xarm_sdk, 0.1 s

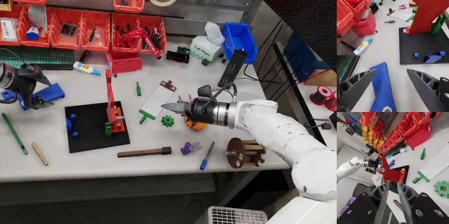R 528 -134 151, 28 90 -34, 44 -44 -78, 18. L 597 246 68, 32 -55 -77, -94 -30 -17, 68. Camera -15 -8 858, 60 -15 -79, 0 -98 18
right.set_servo_cartesian([528.4, -133.8, 150.6, -113.6, -31.4, -4.5])
right.set_gripper_position(186)
left.set_servo_cartesian([597.1, 246.2, 68.2, -167.8, -37.9, -79.6])
left.set_gripper_position(699)

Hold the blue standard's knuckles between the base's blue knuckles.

right.set_servo_cartesian([528.6, -133.8, 150.6, -113.6, -31.5, -4.5])
left.set_servo_cartesian([602.8, 266.3, 57.3, -171.5, -42.3, -68.8])
left.set_gripper_position(702)
